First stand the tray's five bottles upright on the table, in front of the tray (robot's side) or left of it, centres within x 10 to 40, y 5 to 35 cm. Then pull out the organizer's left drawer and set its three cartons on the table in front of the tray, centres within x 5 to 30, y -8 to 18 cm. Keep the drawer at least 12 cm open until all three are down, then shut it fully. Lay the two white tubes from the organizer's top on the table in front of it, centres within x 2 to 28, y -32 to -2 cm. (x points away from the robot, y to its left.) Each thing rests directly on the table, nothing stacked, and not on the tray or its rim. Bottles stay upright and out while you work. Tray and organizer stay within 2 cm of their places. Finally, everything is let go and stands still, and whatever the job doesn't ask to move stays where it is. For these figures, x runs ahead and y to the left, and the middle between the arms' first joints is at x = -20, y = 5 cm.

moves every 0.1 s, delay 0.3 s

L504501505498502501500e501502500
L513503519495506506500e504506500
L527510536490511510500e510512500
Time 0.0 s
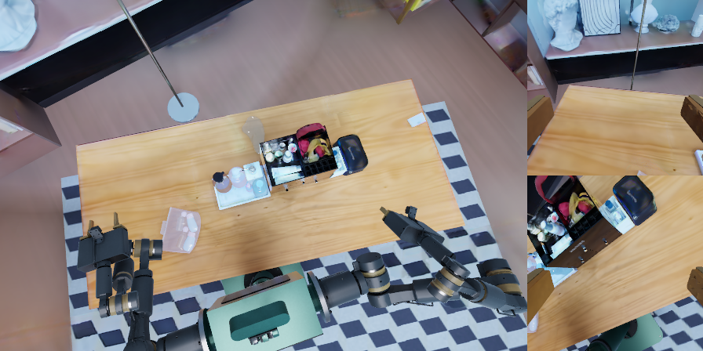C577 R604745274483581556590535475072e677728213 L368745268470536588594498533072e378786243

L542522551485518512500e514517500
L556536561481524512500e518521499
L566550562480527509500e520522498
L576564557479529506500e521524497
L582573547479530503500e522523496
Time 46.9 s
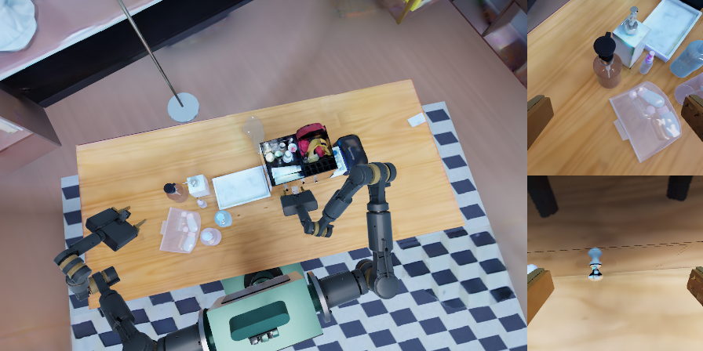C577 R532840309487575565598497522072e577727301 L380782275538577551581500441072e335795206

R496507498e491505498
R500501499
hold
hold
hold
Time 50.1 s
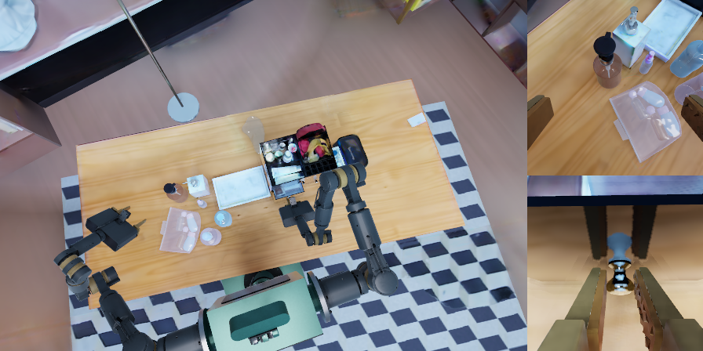C577 R530853299481572567596500528014e558740300 L380782275538577551581500441072e335795206

R504500486495500498490
R504500486495500498490
R503500486495499499490
R504500486495500499490
R503500493
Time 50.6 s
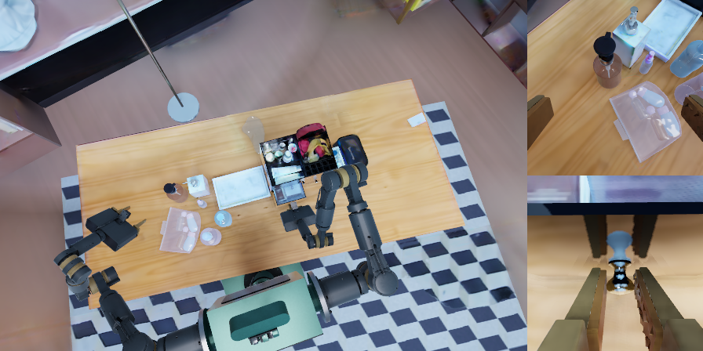C577 R532853292483578560596500528014e559738300 L380782275538577551581500441072e335795206

R502500493498500499490
R503500488496500499490
R504500485495500499490
R504500486495500498490
R504500486495499498490
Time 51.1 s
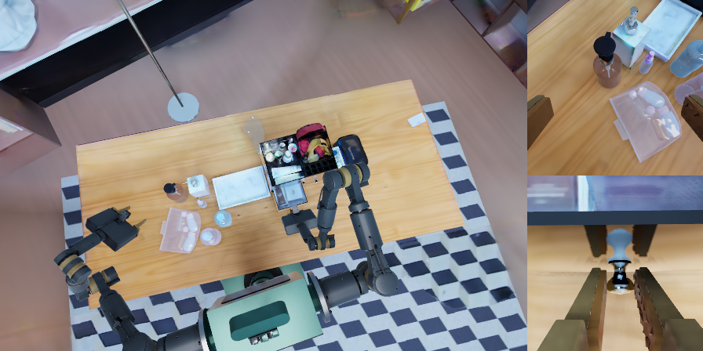C577 R534852287484582555596500528014e560737300 L380782275538577551581500441072e335795206

R503500487496499499490
R504500486496500499490
R504500486495500499490
R502500492497500499490
R502500493497500499490
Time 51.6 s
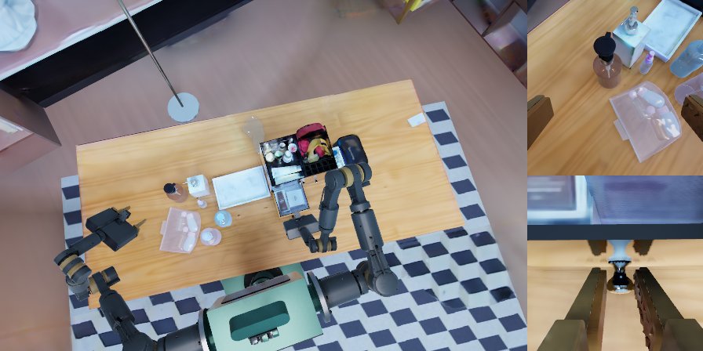C577 R536852279486587548596500528014e561736300 L380782275538577551581500441072e335795206

R503501488496500499490
R504500486496500499490
R504500485495500498490
R504500486495500498490
R504500486495500499490
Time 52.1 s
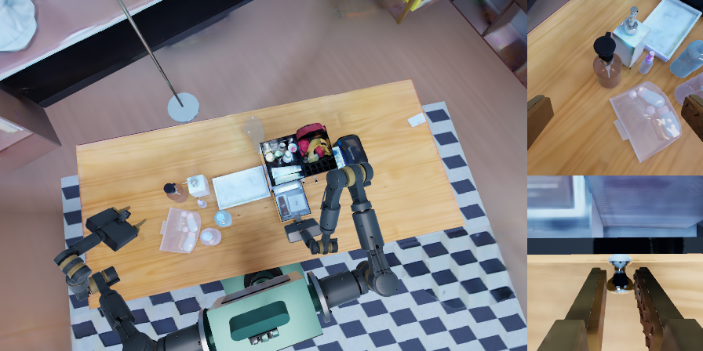C577 R538852274488590541596500528014e562735301 L380782275538577551581500441072e335795206

R504500486495500499490
R504500487495500499490
R502500492
R501500498500500500537
R500501499500500500537
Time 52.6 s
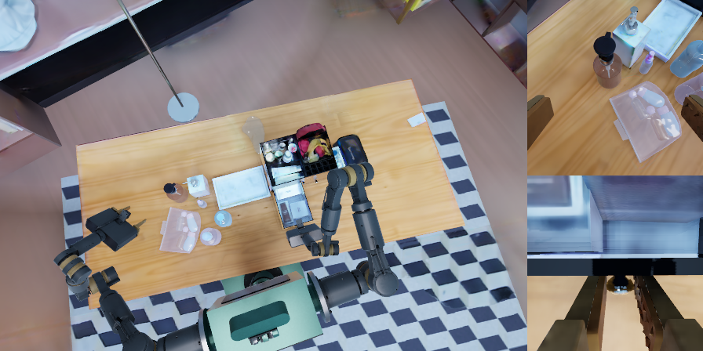C577 R540852266490594533596500528014e563735301 L380782275538577551581500441072e335795206

R500501500500500500529
R500500500500500500517
R500500499500500500506
hold
hold
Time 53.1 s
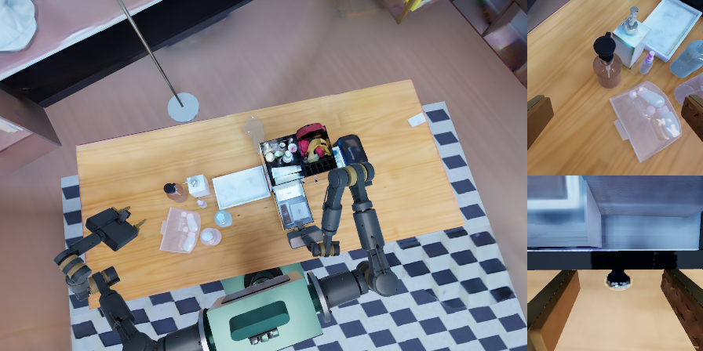C577 R541853264491595531596500528046e564735301 L380782275538577551581500441072e335795206

hold
R501485498498500499522
R501470496496500498522
R498457504490500498513
R496449512485500497500
R493467512492502500500e541456477
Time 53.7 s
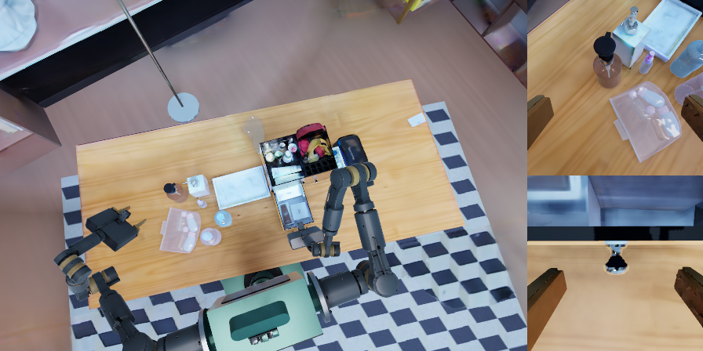C577 R541849263493596528596499528064e567730300 L380782275538577551581500441072e335795206

R495490507e508485490
hold
hold
hold
R501500502500503500500e499499499
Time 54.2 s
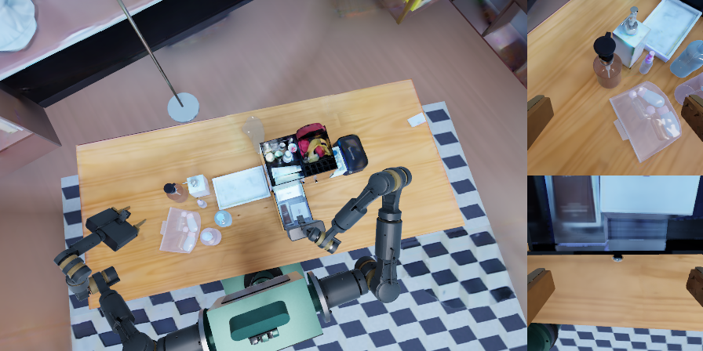C577 R540834265496599514596500528071e586709292 L380782275538577551581500441072e335795206

R502502506499511500500e501499499
R503503511498522500500e502500500
R504504515498531500500e503500500
R504505518498537501500e504499500
R503504519497541502500e506499499
R501503520497545502500e507499500
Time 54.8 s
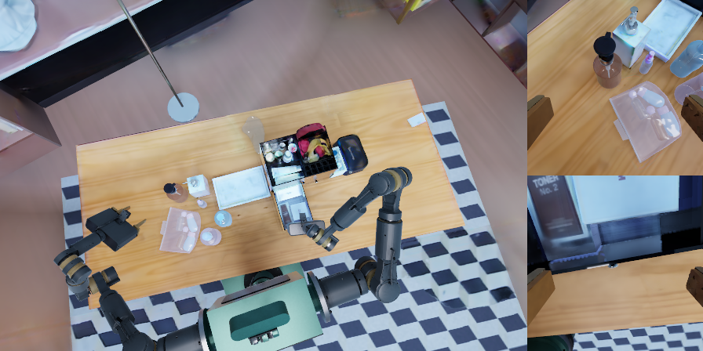C577 R541835268500599512600500504071e587709292 L380782275538577551581500441072e335795206

R499502521497546502500e506499500
R498501520497543503500e506499499
R497500518497540503500e506499499
R497500515498534502500e504499500
R496499511498526502500e503500500
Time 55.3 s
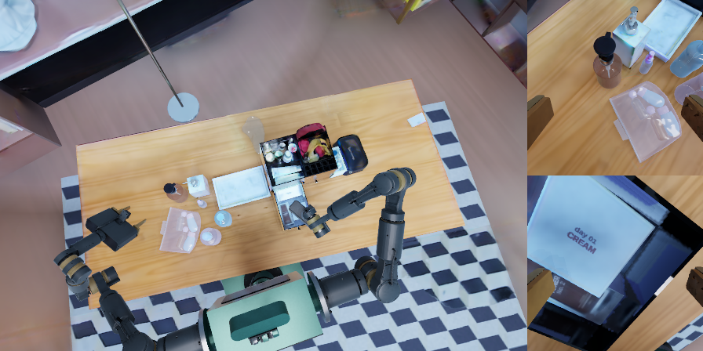C577 R542837278504600504570500429071e590709292 L380782275538577551581500441072e335795206

R498499507499514501500e502500500
R499500503500505500500e501500500
hold
hold
hold
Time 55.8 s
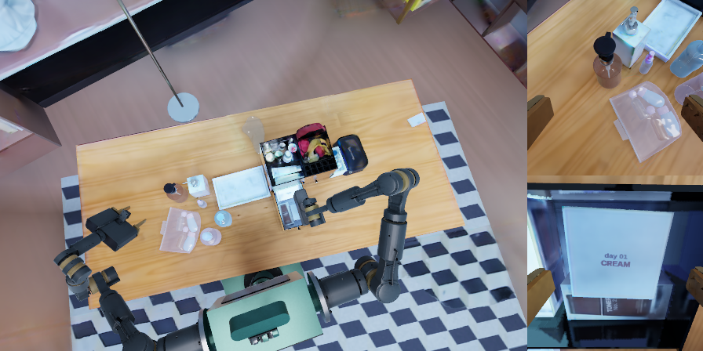C577 R540837284502600500529499404071e592709292 L380782275538577551581500441072e335795206

hold
R500505502496502499500
R499511504491504498500
R498513505490505498500
R499508503494503499500
R499509501
R500513499
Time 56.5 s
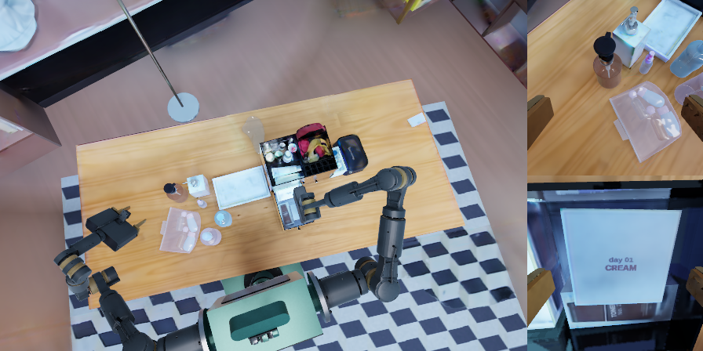C577 R540840286504600492525491404071e593713296 L380782275538577551581500441072e335795206

R501508499
R501502498
R500501496
R501501496501500500500
R502500496
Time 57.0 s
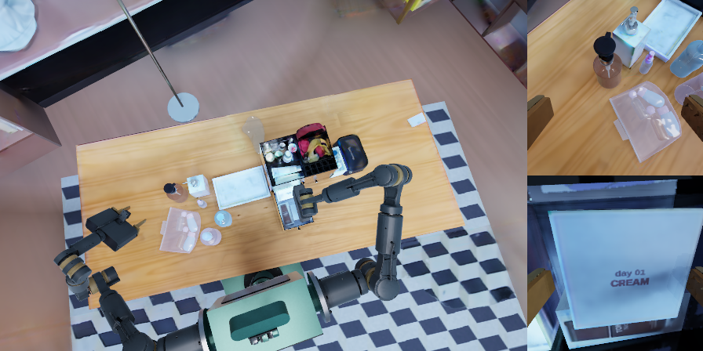C577 R540844286504599488523487404071e593718299 L380782275538577551581500441072e335795206

R501501497502500501500
R500502498504500501500
R501501498504500500500
R501501498503500500500
R501501498503500501500
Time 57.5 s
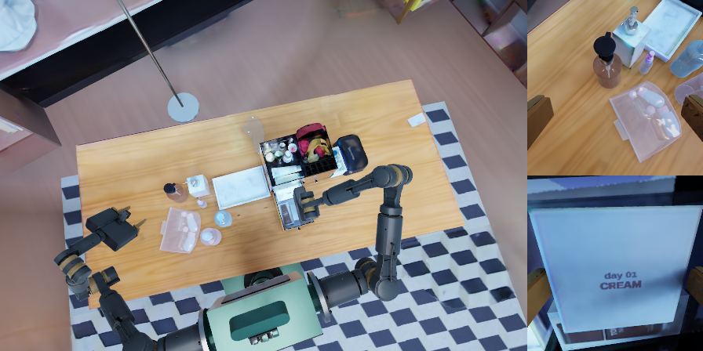C577 R540845284503600491523490403071e591716298 L380782275538577551581500441072e335795206

R501501498503500501500
R502502498503500500500
R501502498504499500500
R501505499
R501508500
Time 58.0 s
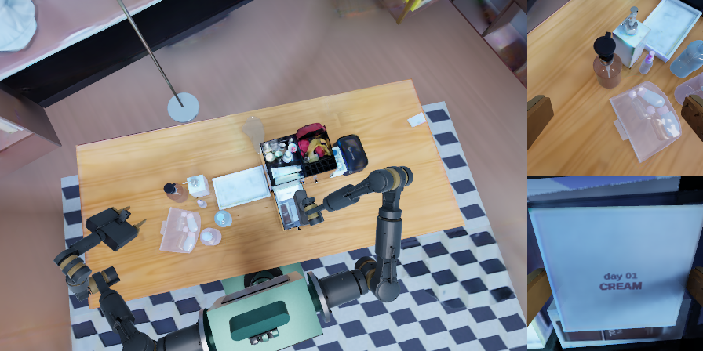C577 R540845284502600497523497403072e587712294 L380782275538577551581500441072e335795206

R501509500
R500509500
R500506500500500500495
R501502499500500500495
R501500500500500500495
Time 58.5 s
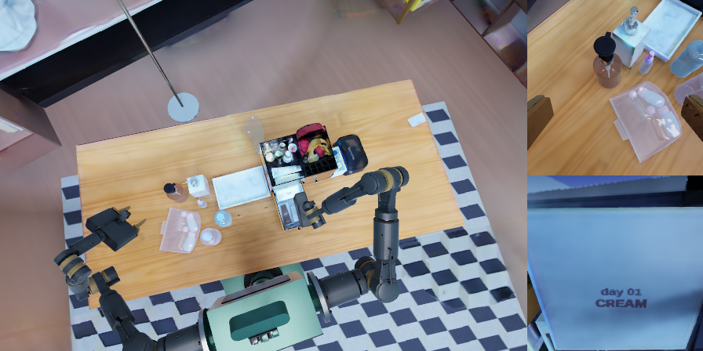C577 R540849283502600500523500403072e582711293 L380782275538577551581500441072e335795206

R500500500500500500505
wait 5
R500493500
R500486500
R500471500
R500458500
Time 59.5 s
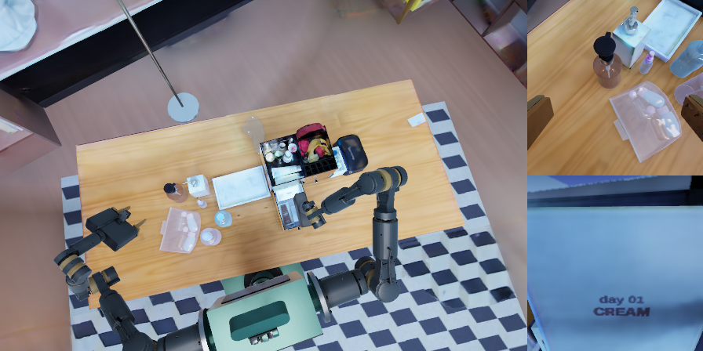C577 R540849283502600500523500403071e582711293 L380782275538577551581500441072e335795206

R498454501
R498454501
R484464494
R472474487
R468476484
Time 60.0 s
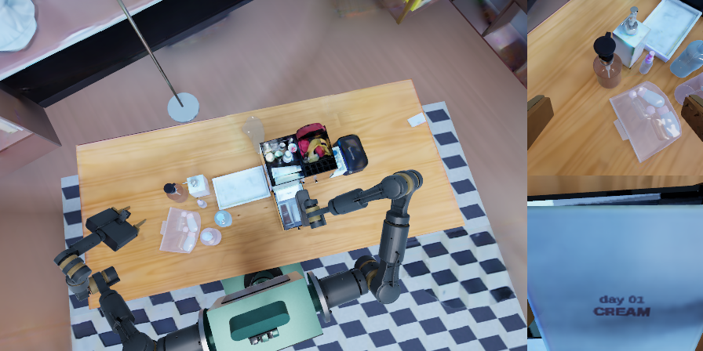C577 R541831283503600500524499403071e593705289 L380782275538577551581500441072e335795206

R468477485
R467476484500500500505
R467476484
R468477484
R467477484
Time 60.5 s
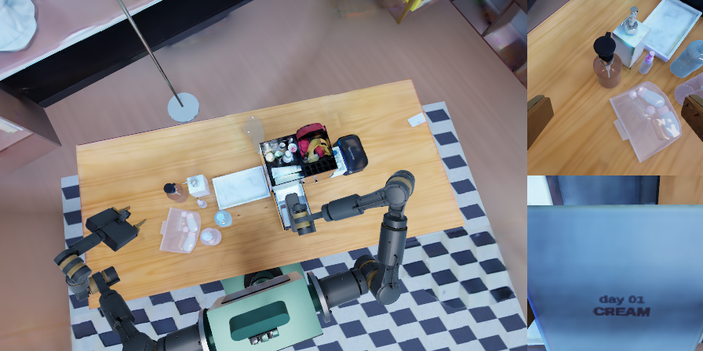C577 R527816276502600500523499403070e589700284 L380782275538577551581500441072e335795206

R482488491
R496498498e497496495
R500500500e499497496
hold
hold
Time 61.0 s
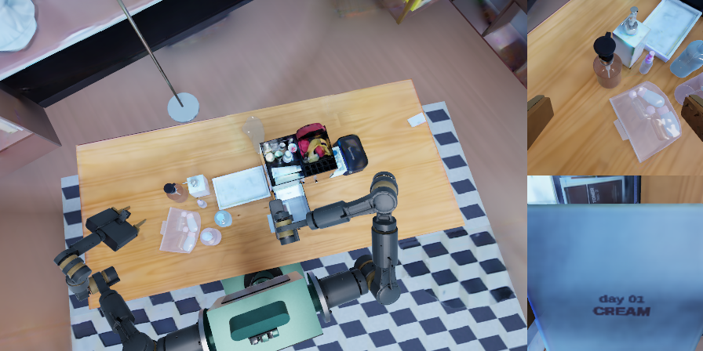C577 R513806269502600500523499403070e580697280 L380782275538577551581500441072e335795206

hold
R495513502e490505503
R484545505501501500500e465519511
R477580501502500499500e440536516
R478595487500496498500e429548513
R484587476498494499500e437548506
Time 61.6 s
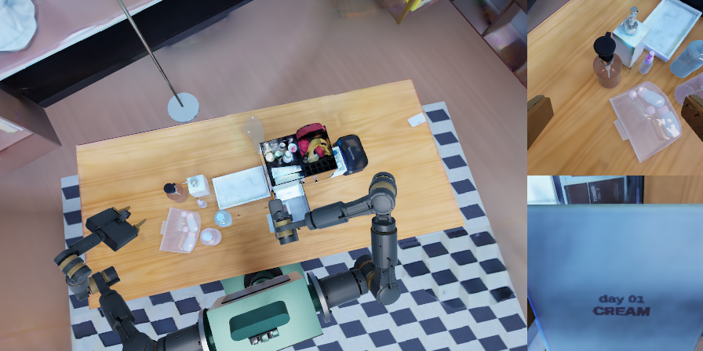C577 R511811270501600501523500403070e575699280 L380782275538577551581500441072e335795206

R492556479498495500500e460533501
R500522488498497499500e484514500
R501504498
hold
hold
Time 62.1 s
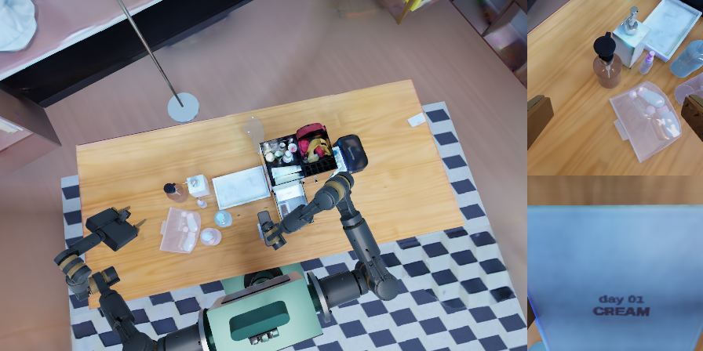C577 R503849263502600500529499404070e548718284 L380782275538577551581500441072e335795206

hold
R500505500
R499509500
R500507500
R501504500
R500502500500500500514
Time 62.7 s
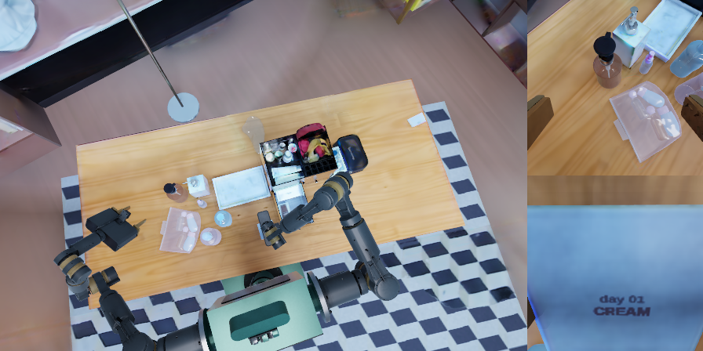C577 R502851263502600500529499404070e547719284 L380782275538577551581500441072e335795206

hold
hold
hold
hold
R500503500
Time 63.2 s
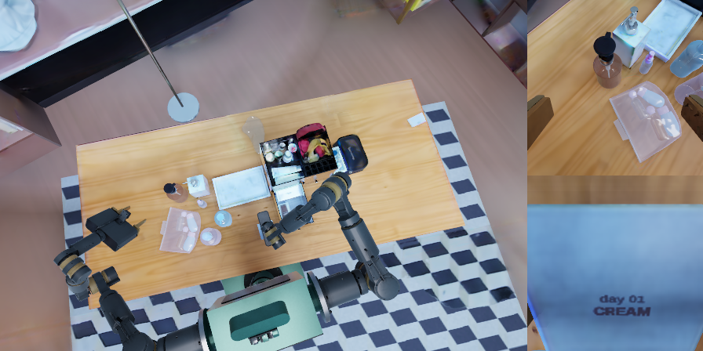C577 R502852263502600500529499404071e546720284 L380782275538577551581500441072e335795206

R500506500
R501495501
R501483500
R499478500
R499477500
R510477507500500500495
R520478514500500500495
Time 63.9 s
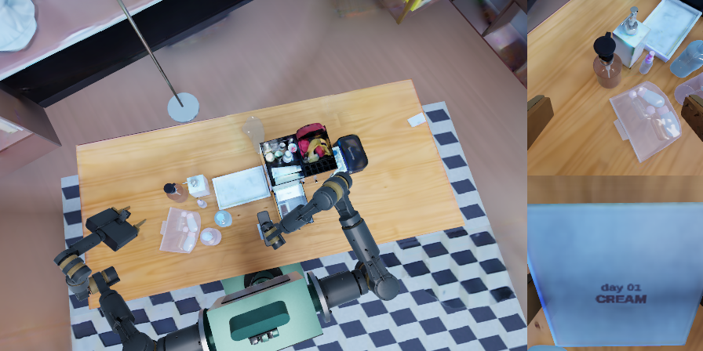C577 R502849263502600499529499404072e549718284 L380782275538577551581500441072e335795206

R524477517501501500489
R523477516500501501489
R512487509500500501489
R502497503500500500489
R500500500500500500493
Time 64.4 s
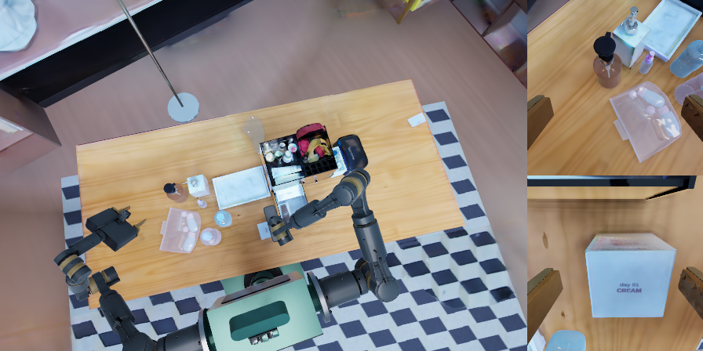C577 R510837268502600500529499404061e560711286 L380782275538577551581500441072e335795206

hold
hold
hold
hold
Re500500501
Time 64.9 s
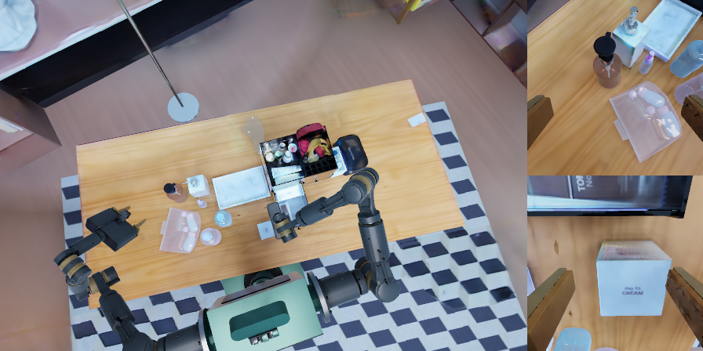C577 R512835270501600500529499404049e566710288 L380782275538577551581500441072e335795206

R501500501500497500500e502502502
R503500502499492500500e506503505
R504500502499489501500e509504507
R505501502499487501500e511506509
R506501503499483501500e514507511
R507500504499481502500e517508512
R508500505499480502500e519509512
R508501505499478503500e520511513
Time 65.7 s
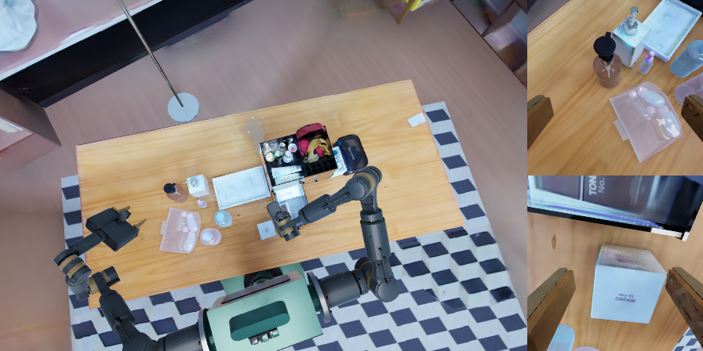C577 R514835271501600499547499412048e570711291 L380782275538577551581500441072e335795206

R509502505499477503500e521512513
R510501506500477503500e522512512
R509501506500476503500e522512511
R509502506500476503500e522513511
R509502506501476504500e523513510
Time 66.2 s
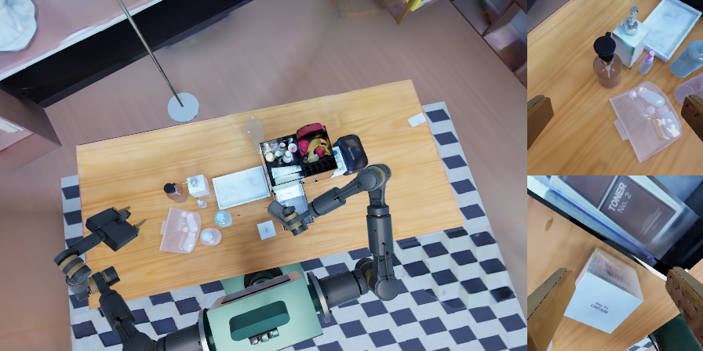C577 R519835274497600497580501440048e580717297 L380782275538577551581500441072e335795206

R510501506502477504500e524513509
R510501506502478503500e523513508
R509502506502479503500e521512506
R509502506502480503500e521512505
R509501506502482502500e519510504
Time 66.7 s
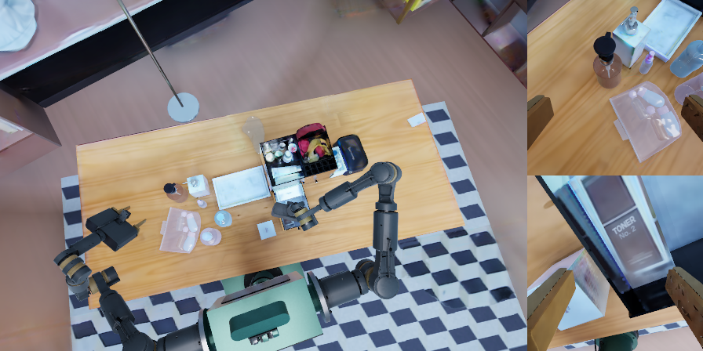C577 R524836277492600497598508483048e592724302 L380782275538577551581500441072e335795206

R507501505502485502500e516509503
R506501504502488502500e515508502
R505501504501490502500e512506501
R504501503501492501500e509504501
R503500501501496500500e504502500
